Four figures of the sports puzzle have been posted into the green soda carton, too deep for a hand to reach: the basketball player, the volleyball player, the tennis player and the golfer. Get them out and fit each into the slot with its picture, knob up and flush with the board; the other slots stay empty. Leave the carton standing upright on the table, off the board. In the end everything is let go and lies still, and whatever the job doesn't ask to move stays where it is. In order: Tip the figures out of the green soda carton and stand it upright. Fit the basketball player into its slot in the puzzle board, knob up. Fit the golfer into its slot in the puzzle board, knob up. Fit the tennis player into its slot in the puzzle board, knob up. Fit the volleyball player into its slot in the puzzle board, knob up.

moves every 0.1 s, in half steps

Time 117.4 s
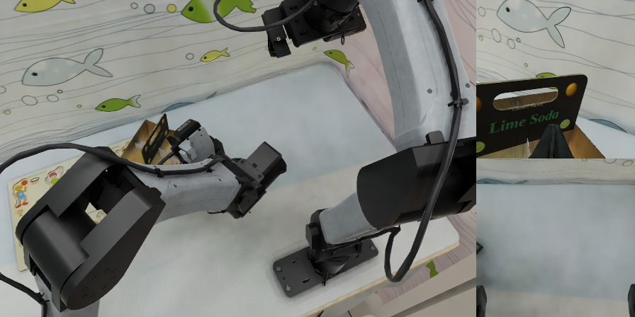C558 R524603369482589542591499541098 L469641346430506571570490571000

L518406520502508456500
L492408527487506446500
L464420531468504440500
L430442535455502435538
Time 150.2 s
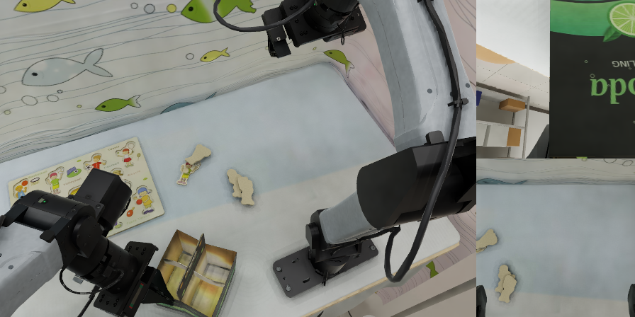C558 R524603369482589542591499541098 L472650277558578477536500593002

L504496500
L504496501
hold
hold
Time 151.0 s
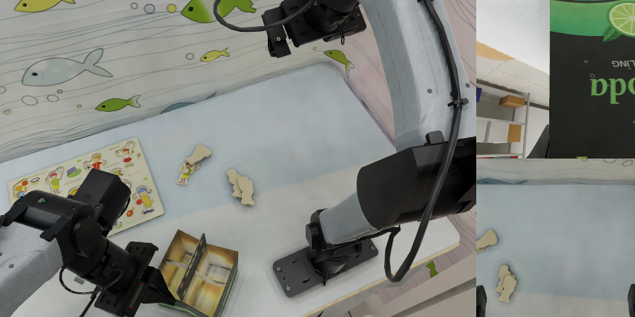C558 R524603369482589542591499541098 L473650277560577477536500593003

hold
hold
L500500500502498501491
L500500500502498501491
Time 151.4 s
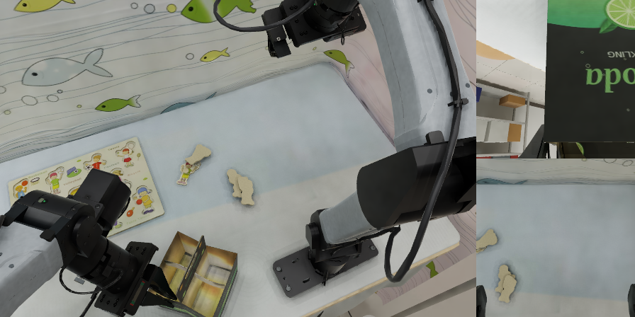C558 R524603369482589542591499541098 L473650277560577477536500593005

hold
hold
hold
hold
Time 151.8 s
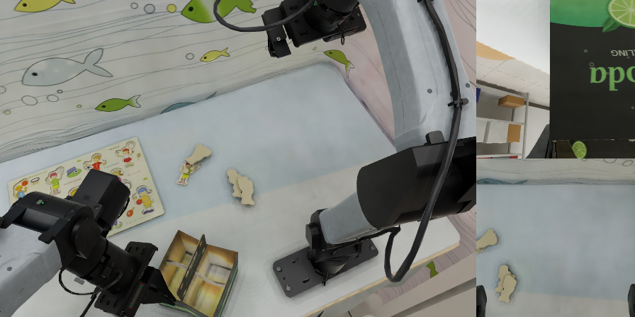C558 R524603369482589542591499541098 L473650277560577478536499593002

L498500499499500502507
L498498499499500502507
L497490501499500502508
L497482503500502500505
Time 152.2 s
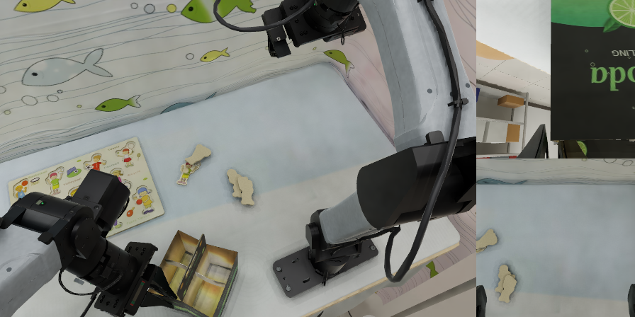C558 R524603369482589542591499541098 L473650277560577478535499594010

L492468505502502501515
L490454515504502500513
L482444523507502498506
L474442528509502499500
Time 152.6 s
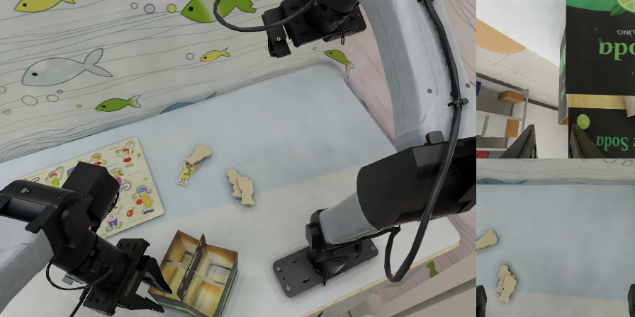C558 R524603369482589542591499541098 L470643277560576476533504594025

R495518492491502501462 L460454549513508499500
R487538484481504503462 L448470568519514501500
R471584463460510504463 L444502594537532510475
R457620445441514507481 L446526610553550519475
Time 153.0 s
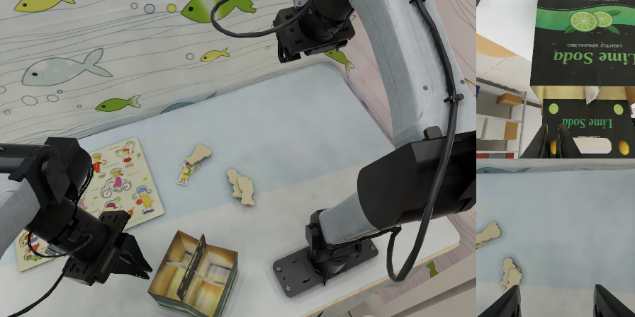C558 R522610366482593533592504539047 L463640288558579479537497593004

R449642433433518506491 L450542622564564529492
R447644428431524505500 L451550627565570536500
R444640422433526502500 L454560628562576546500
R444636422436528499500 L458564630557580552500
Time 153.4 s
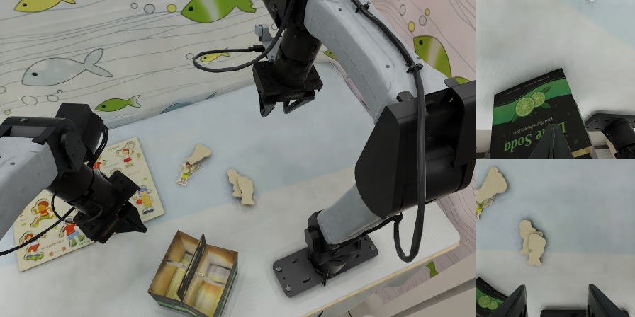C558 R515634353485599498595515527042 L458649309540592494566477572000

R448636419439530496500 L461570628552582559500
R452634415443532493500 L461572627548582564500
R462618421448530490500 L465572600533572558500
R473600427453526488500 L468568578520560553500
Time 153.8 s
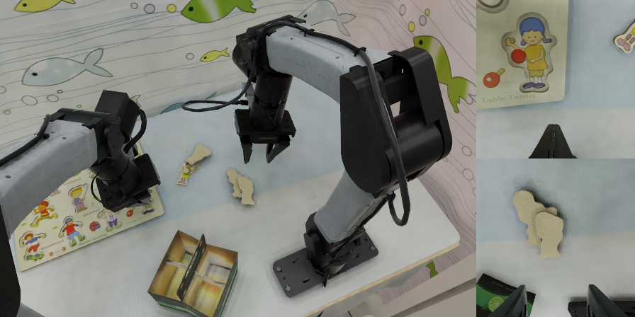C558 R509654343488596474598516512042 L456661326518598505589482541000

R483568450466518489500 L472556543504542538500
R489542468475512492500 L480542522496526526500
R493520484486508497500 L488524515495516517500
R494512489492504499500 L495512517500512511500
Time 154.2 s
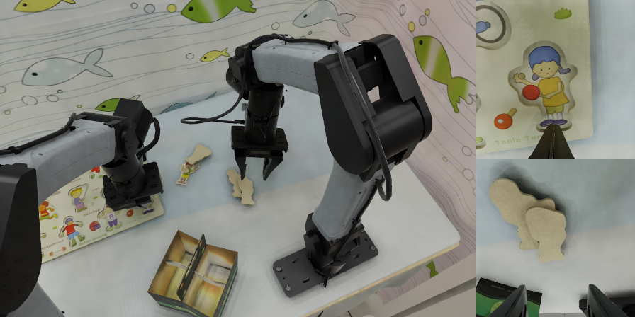C558 R507662337490592462599512502042 L453670328504600500596496528000

R495508490494502500500 L499502519502510507500
R497508490 L502498518504508506500
R497508490 L502496518504508506500
R497508490 L500496517504508506500
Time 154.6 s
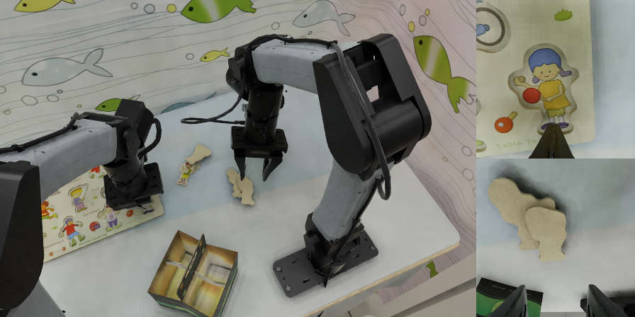C558 R507662337490591461599511501042 L453671328503600500596497527000

R497506492 L500496517502508505500
R498504495 L502496518502508505500
L501498513503506503500
hold
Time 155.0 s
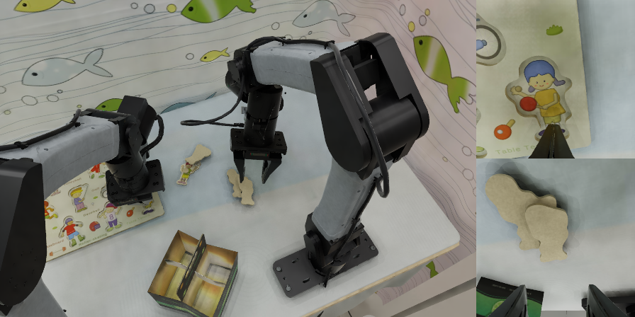C558 R507663336490591459599512501042 L453670330502600502597498524000

hold
hold
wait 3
L501504498498500499500
L502510494496500500500
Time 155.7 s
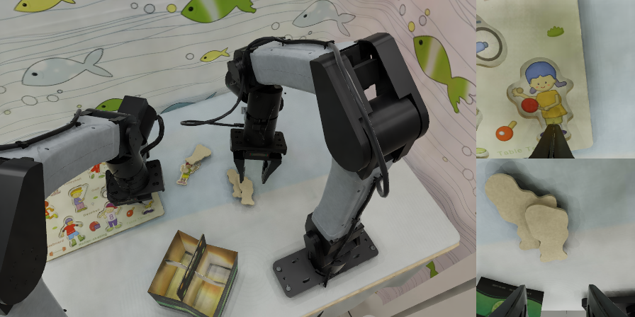C558 R507663336490591459599512501042 L453671330501600501597499523000

L503516493493500502500
L504520491493500502500
L504516489
L504512489496498500500
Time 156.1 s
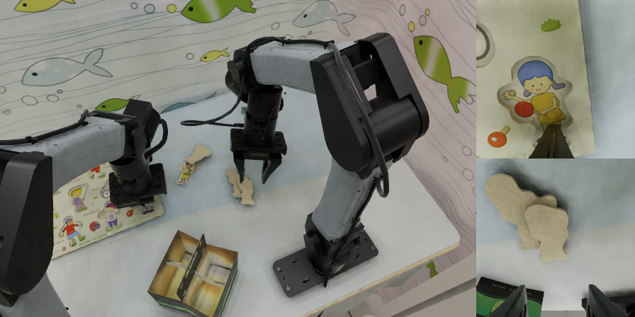C558 R507663336490591459599512501042 L454673330501600498598500522000

L506508485
L507508481
L509508478
L510508474
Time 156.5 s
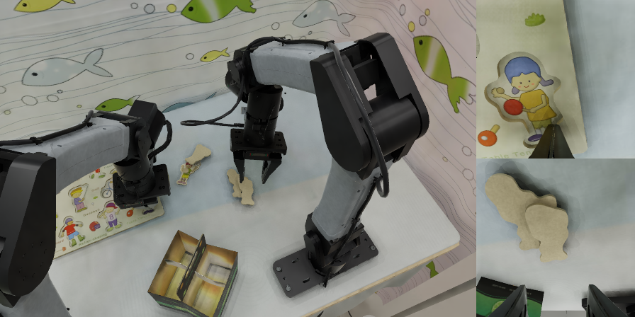C558 R507663336490591459599512501042 L455673329500600498598500521000

L509508471496494500500
L508506469496494500500
L511506466496494499500
L513506462496496499500
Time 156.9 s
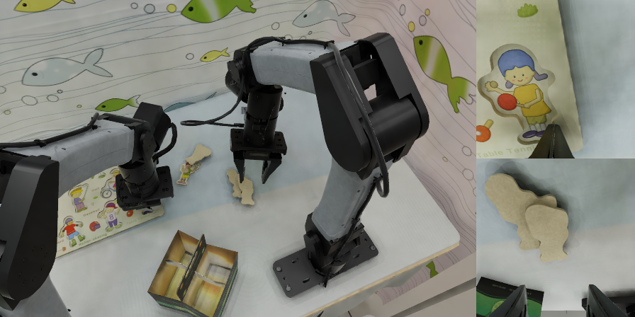C558 R507663336490591459599512501042 L457673328498600499598502522000

L515506461494496498500
L513506462494496498500
L509504467495494496500
L503502469495494496500
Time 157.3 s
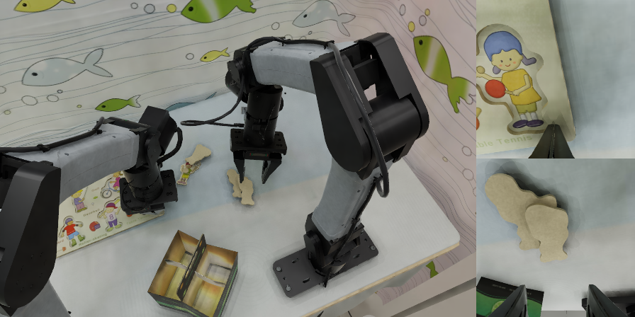C558 R507663336490591459599512501042 L458673327498600499598502521000

L502488477500494494500
L501474486505496493500
L504462491510496491500
L505454498514496491500
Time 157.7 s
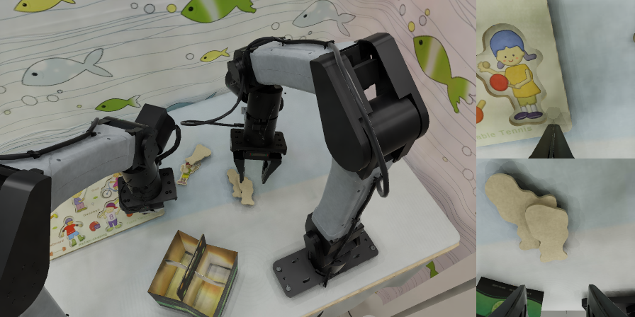C558 R507663336490591459599512501042 L459670327500600503598500522000

L503468493509496493500
L501482487504496495500
L500494483
L500496483
L501496481498496495500
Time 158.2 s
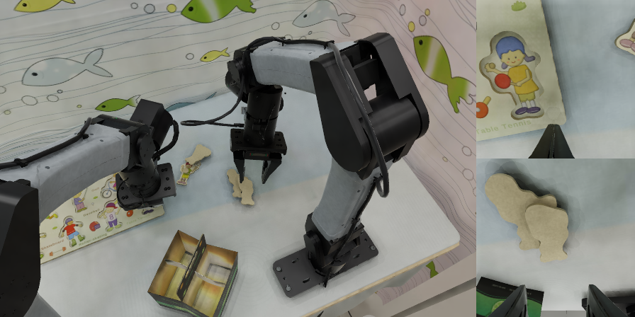C558 R507663336490591459599512501042 L459667328501600507598498522000

L501496481498496495500
L501496486
L499498491
L498500495
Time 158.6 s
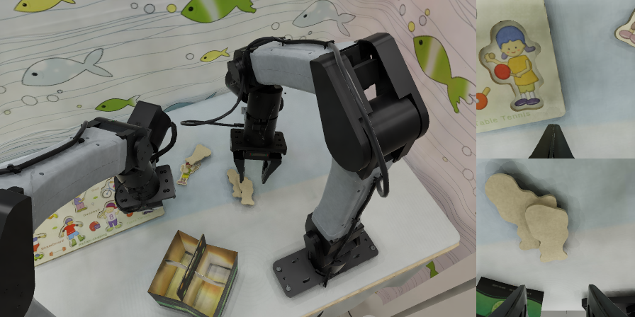C558 R507663336490591459599512501042 L459667326503600507597496523000

L499502497
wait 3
L492506505497500501500
L483512511
L476520518494502504500
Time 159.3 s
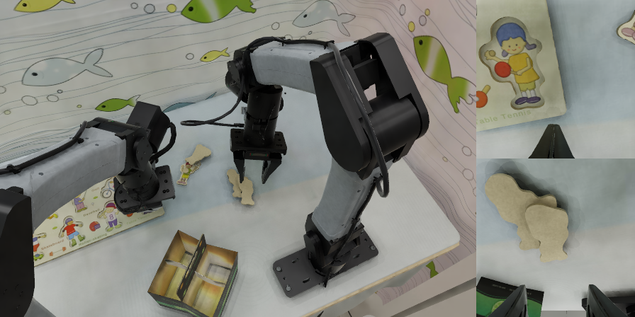C558 R507663336490591459599512501042 L459667326503600506597496524000

L468526522492502503500
L472528523492502503500
L479520526495504502500
L486516525495504502500
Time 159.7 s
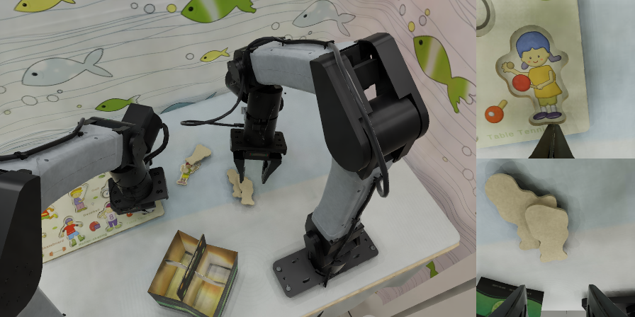C558 R507663336490591459599512501042 L455671326501600501597498524000

L489516523495504502500
L489518517
L490520513495502502500
L493516512
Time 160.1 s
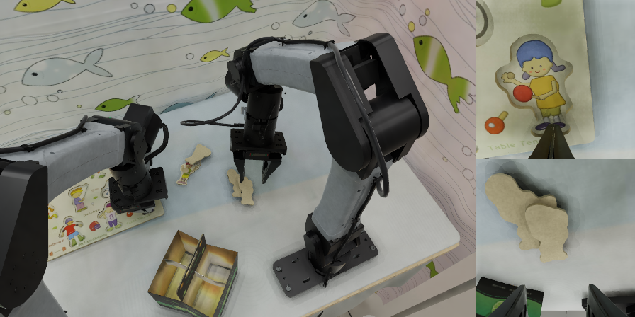C558 R507663336490591459599512501042 L454673327501600499597499524000

L493516512
L494512515497502501500
L493512512
L493512512
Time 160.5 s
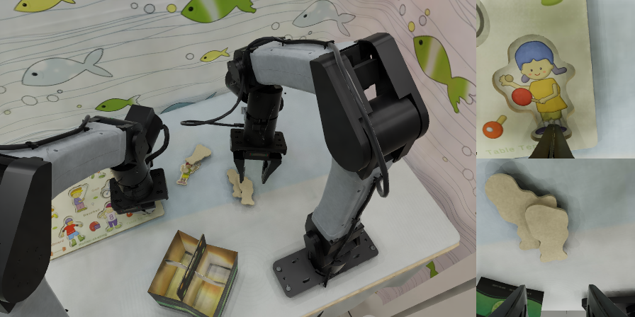C558 R507663336490591459599512501042 L454674327501600497597500523000

L493510512
L493510512
L493510512
L493510512
L496506511
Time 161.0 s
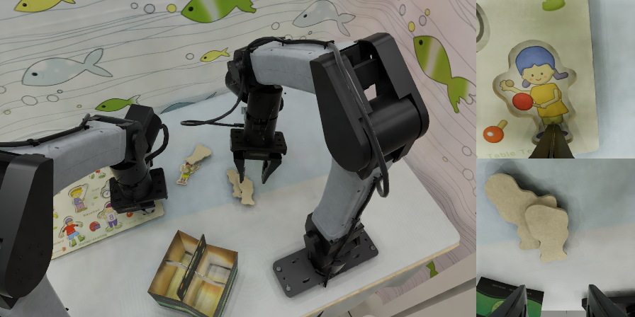C558 R507663336490591459599512501042 L454674328501600496597500523000

L497506507
L498506506
L497506503
L497506501
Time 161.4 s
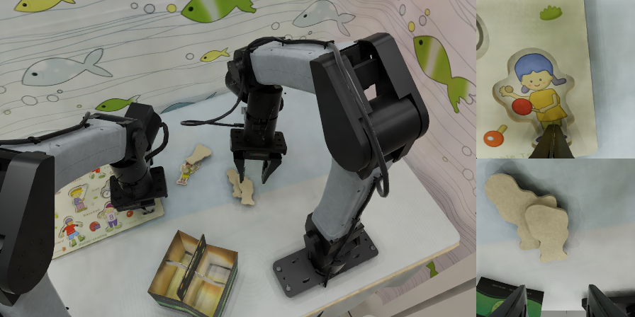C558 R507663336490591459599512501042 L454674328501600496597500522000

L498506499
L498506499
L498506499
L498506499
L498506499
L498506499
L498506499
L498506499
L499506497
L502508494
L506508491
L510508487
L513508484
L516508481
L518508477
L520508471
L523508468
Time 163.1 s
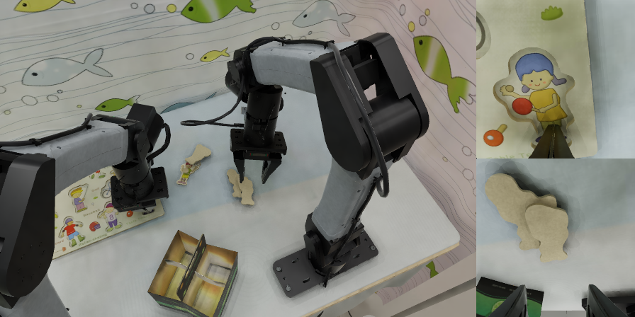C558 R507663336490591459599512501042 L454674328499600498597502523000

L526508465
L530508462494500498500
L531508460493500495500
L528508462491500494500
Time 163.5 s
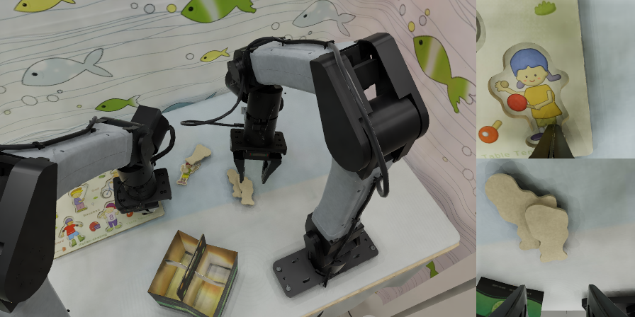C558 R507663336490591459599512501042 L455674328497600500597503524000

L525508463491500494500
L523508464492502493500
L523508464492502493500
L523508464491502494500
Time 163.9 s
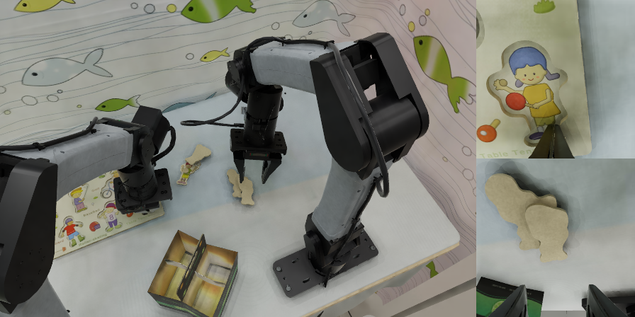C558 R507663336490591459599512501042 L455674328497600500597503524000

L523508464491502494500
L523508464491502494500
L523508464491502494500
L523508464492502493500
L523508464490502492500
L523508464490502492500
L523508464490502492500
L523508464490502494500
L500500500500500500500
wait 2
L506500496
L507496498
L506490500503500499500
L507480505508506495500
L508470507514510492500
L505466510525534486500
L502462507531554480500
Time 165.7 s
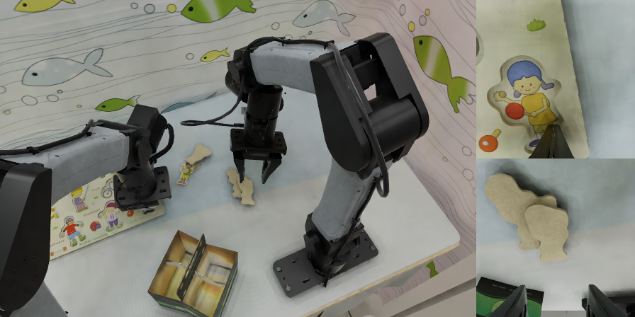C558 R507663336490591459599512501042 L455674330499600506598500520000

L500462500535574477500
L501466496535586475500
L507472494535594475500
L511474494536600473500
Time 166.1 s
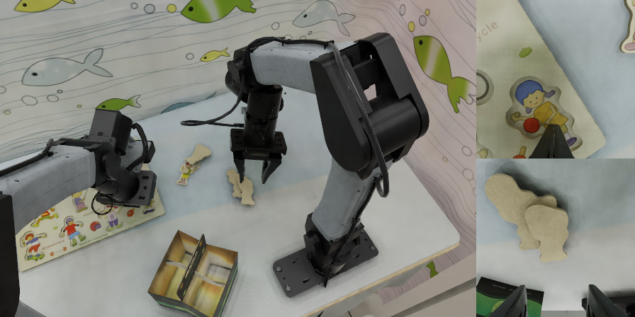C558 R507663336490591459599512501042 L452670332518596522597487480000

L516474493539602472500
L519472495541604471500
L523470496547606469500
L526474495547606467500
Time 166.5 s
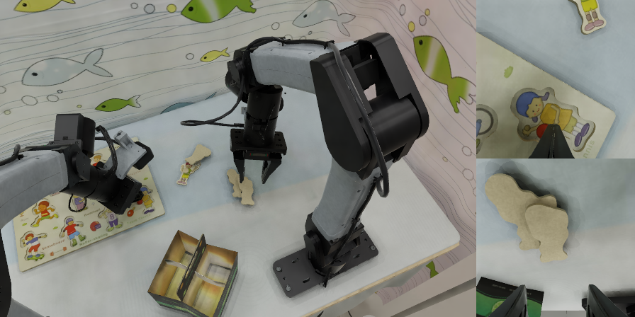C558 R507663336490591459599512501042 L450669332538589525580483442000

L525476497547606467500
L525468508552606465500
L521462517559604463500
L518462520564602463500
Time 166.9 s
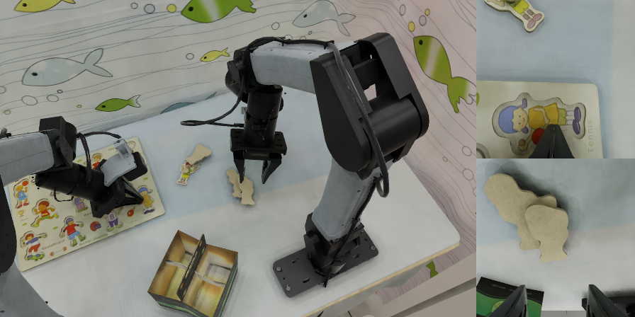C558 R507663336490591459599512501042 L449670330564577508534481408000

L516468519561588466500
L514474520557576469500
L514484514544552476500
L512494509529530481500
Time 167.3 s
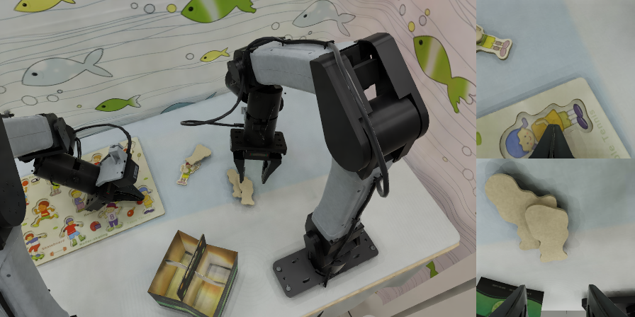C558 R507663336490591459599512501042 L449670332574567497500495400000

L513498501514516486500
L511500498505506487500
L511498500502502490500
L510494502502500490500
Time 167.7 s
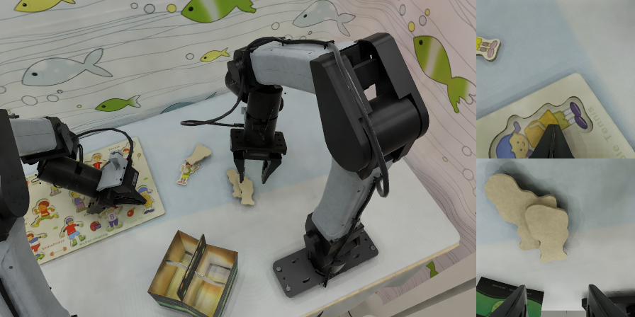C558 R507663336490591459599512501042 L450673331576564494493498400000

L510490502501500492500
L510490502
L508490501
L508490501
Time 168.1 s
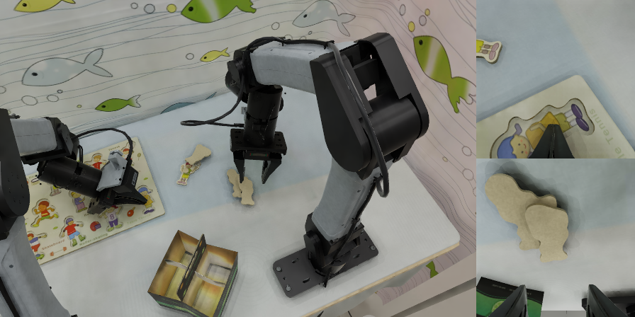C558 R507663336490591459599512501042 L450673331577563494493499400000

L508490501
L508490501
L506490500
L506490502
L506492502
L505494504
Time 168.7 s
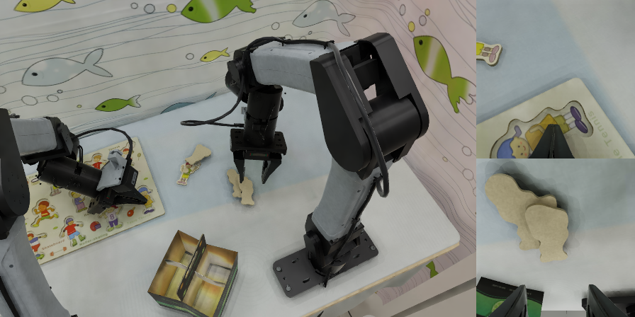C558 R507663336490591459599512501042 L450673331578562494493498400000

L504494501
L504496501
hold
hold
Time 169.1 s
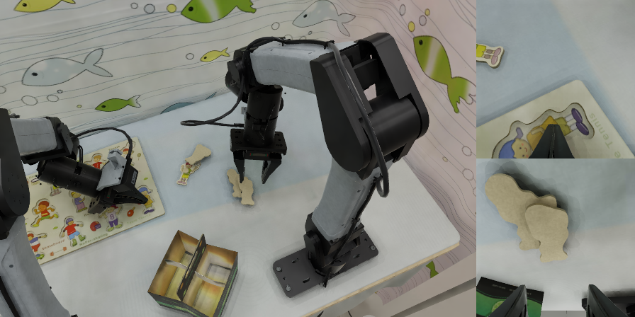C558 R507663336490591459599512501042 L451673331579562494494499400000

L502500501
L504502501
L507504503
L511506504
L516506502
L521506502
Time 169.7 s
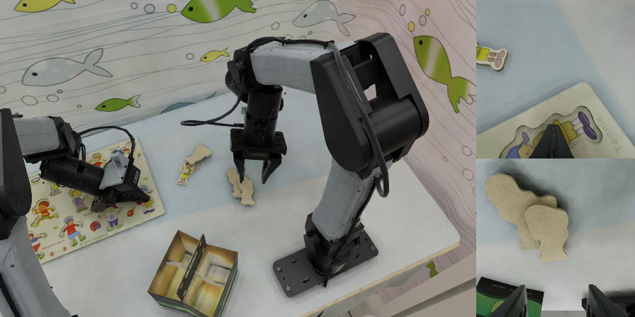C558 R507663336490591459599512501042 L452673332578562495493501400000

L520504497
L522504494496498500500
L521502489494496500500
L523502485494496500500
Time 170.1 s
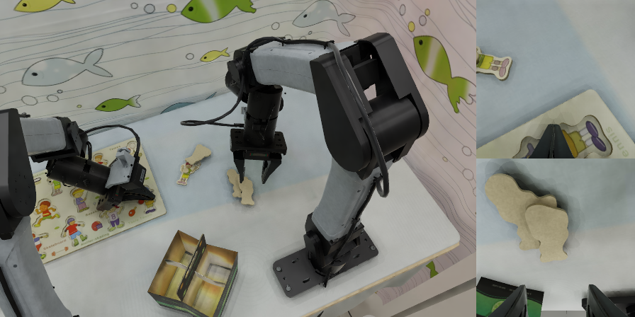C558 R507663336490591459599512501042 L454673333579561496493501400000

L521500485495498502500
L522500483495500502500
L519502484
L517502485
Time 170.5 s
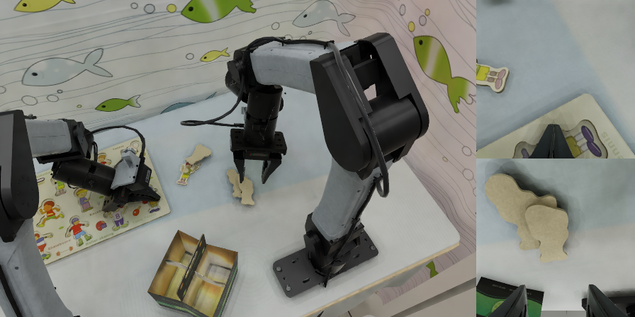C558 R507663336490591459599512501042 L457673333579561496494501400000

L511502487
L508500486
L505500487
L504502489
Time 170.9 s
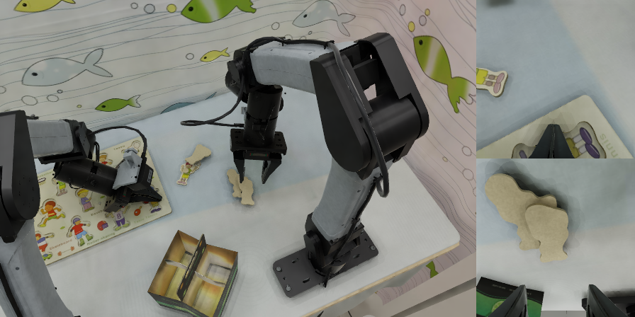C558 R507663336490591459599512501042 L458673332579561495494500400000

L504502489
L504502489
L504502489
L500502494
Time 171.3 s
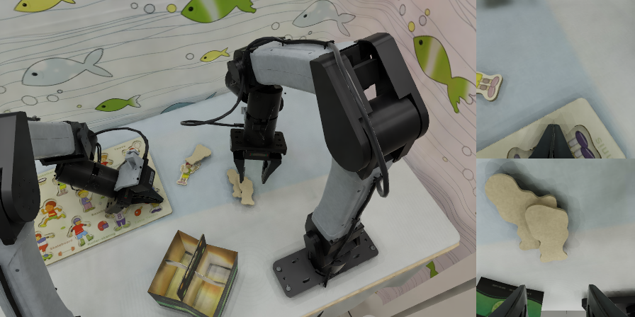C558 R507663336490591459599512501042 L459673331579561495494499400000

L499502497
L499502497
L498500499
R498510493499500504500 L500502496
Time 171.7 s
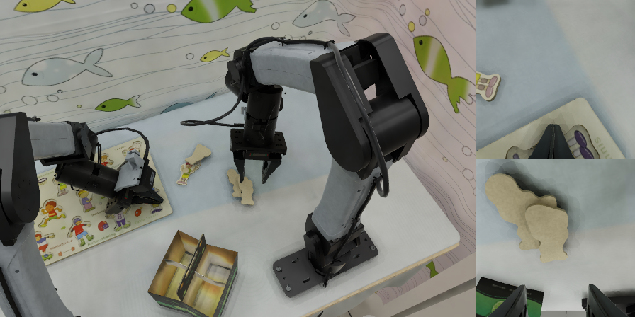C558 R507663336490591459599512501042 L459673331579561495494499400000

R496522488498500510500 L503502493
R494534476494502515500 L505502487
R493538469492502520500 L508502486
R489534468491502522500 L508502484
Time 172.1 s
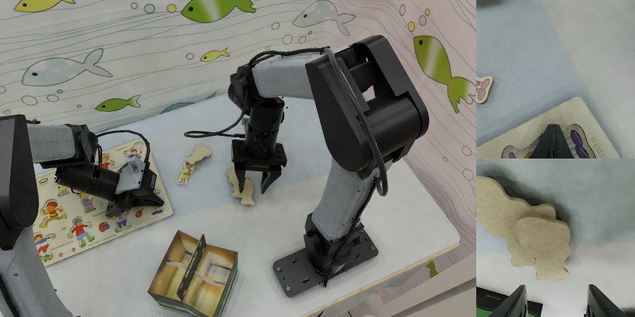C558 R506669334487590459599515501042 L459673330578562495494500400000

R488528472492502520500 L510502485
R488520480493502517500 L506500490
R489516485495502513500 L500498496
R490512487496502509500 L496486505502500501500
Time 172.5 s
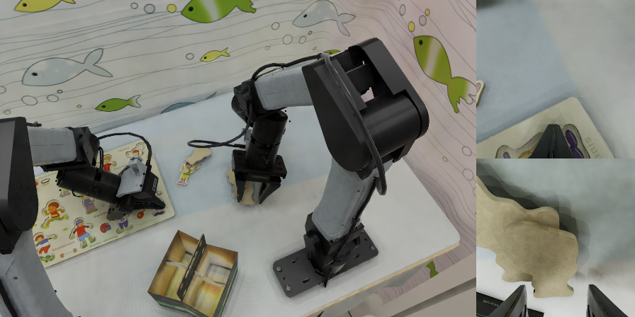C558 R505674330481588458598521500042 L460673328578562495494500400000

R490512487495502507500 L492476510506500500500
R491506490496502505500 L491462518514500501500
R494502493496502505500 L492450525522500500500
R494500493496502505500 L495458524517500500500
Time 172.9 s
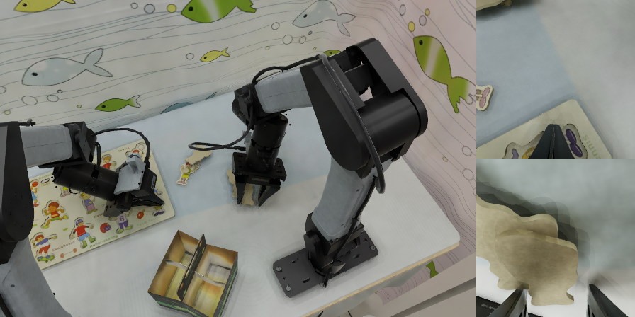C558 R505676330480588458597523500042 L460669328577564497494503400000

R494498493 L497474518511500498500
R494498493 L497486514507500498500
R494498493 L497488514505500498500
R495498496 L497488514505500498500
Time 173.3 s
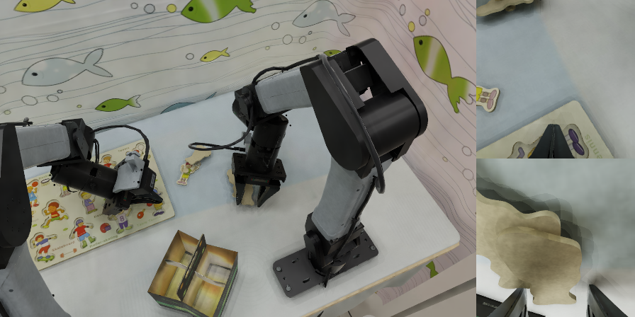C558 R505676329478588457597524499042 L459668329576564498493505400000

R497500497 L497488514506498496500
L497490514506500496500
L500492511
L499492508
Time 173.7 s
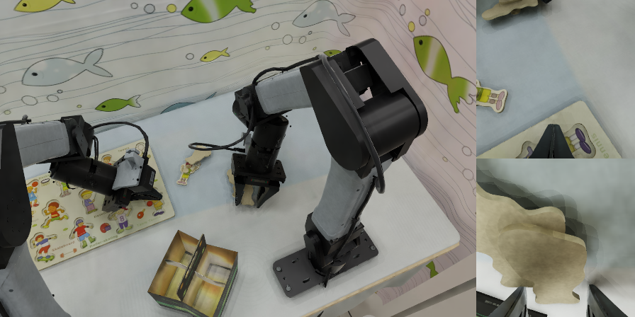C558 R504676329477587456597525499042 L459667330577564499493507401000

L499498502
hold
hold
hold
